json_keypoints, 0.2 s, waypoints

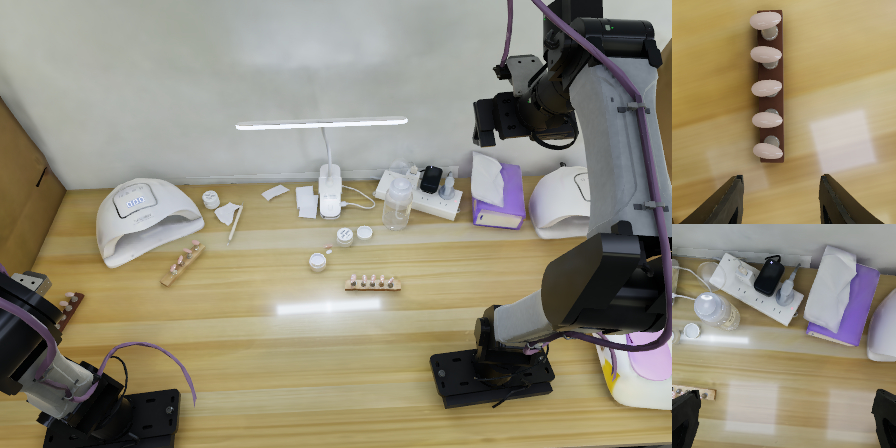R 269 -351 316, 47 0 -88, 0 -100 0, 90. L 155 459 63, 34 -8 -94, -34 -94 -5, 38. Camera -222 -15 781, 60 -8 -79, -13 -99 0
{"right": {"points": [212.7, -351.1, 421.7, 269.1, -296.6, 315.6, 269.4, -406.2, 316.0]}, "left": {"points": [113.9, 468.8, 175.6, 144.9, 432.3, 61.8, 164.6, 486.5, 64.4]}}

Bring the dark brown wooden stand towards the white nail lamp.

{"left": {"points": [115.4, 476.2, 156.9, 147.1, 441.3, 42.9, 166.9, 495.4, 46.4]}}
